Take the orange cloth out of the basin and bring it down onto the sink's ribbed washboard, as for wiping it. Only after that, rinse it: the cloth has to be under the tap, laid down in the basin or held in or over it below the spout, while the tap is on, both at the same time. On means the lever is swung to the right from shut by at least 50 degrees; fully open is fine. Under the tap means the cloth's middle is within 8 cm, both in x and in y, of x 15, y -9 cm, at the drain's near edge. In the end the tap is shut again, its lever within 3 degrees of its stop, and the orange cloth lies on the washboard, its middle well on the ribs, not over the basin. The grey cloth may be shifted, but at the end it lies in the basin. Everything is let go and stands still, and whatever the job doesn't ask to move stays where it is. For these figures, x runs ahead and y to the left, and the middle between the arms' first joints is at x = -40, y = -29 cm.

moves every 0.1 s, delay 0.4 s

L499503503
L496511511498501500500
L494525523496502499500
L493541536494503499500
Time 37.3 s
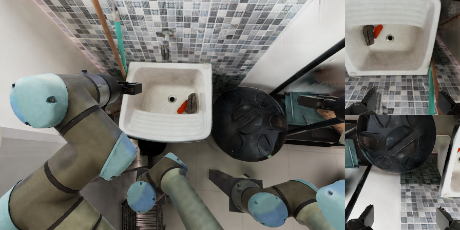C576 R605623293505589545400501509088 L457619307505588547400501509088

L496557545493504499500
L501572552492505499500
L511586554491506499500
L522600552490507500500
L535612546489507501500
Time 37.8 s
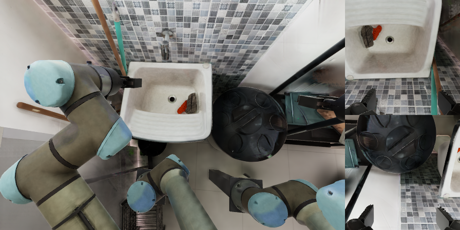C576 R605623293505589545400501509088 L455629316507590542401502512088

L545620535489507503500
L553623522490507503500
L558622507490508504500
L560618494491507504500
L558610481492507506500
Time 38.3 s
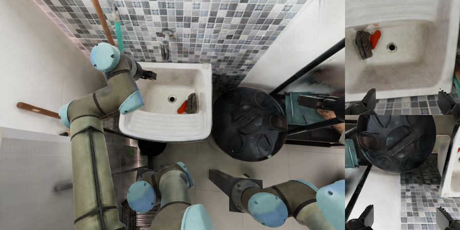C576 R605623293505589545400501509088 L464672339510596528402504522088

L552598472493506505500
L544583468494506505500
L535567468495504504500
L525549473497503504500
L514529482498502502500
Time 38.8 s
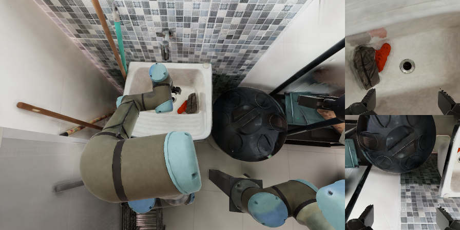C576 R605623293505589545400501509088 L490725339505599513405501532088

L506513492
L501504498
hold
hold
hold
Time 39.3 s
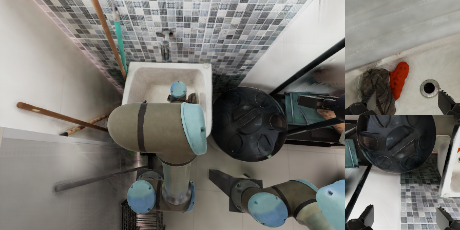C576 R605623293505589545400501509088 L502750327501600507407498538088

hold
L500508502498502502500
L498529505492508505500
L496555508485515509500
L494572506480520510500
L495571502480520509500
L496551499485515506500
L498524499493507503500
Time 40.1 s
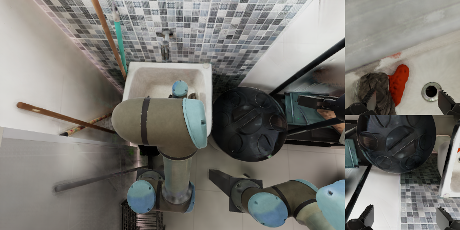C576 R605623293505589545400501509088 L502757328497600501410497544088

L499506499
hold
hold
hold
L501503498500500500484
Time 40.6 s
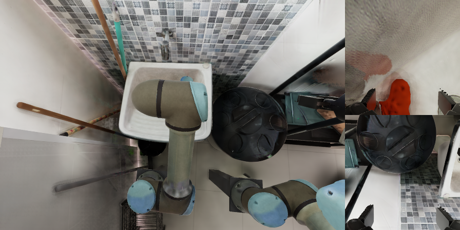C576 R605623293505589545400501509088 L501779329485597481422500563088

L504506496500500500484
L504507496500500500484
L504506496500500500488
L504506496500501500489
L503508497500501500489
L502510499
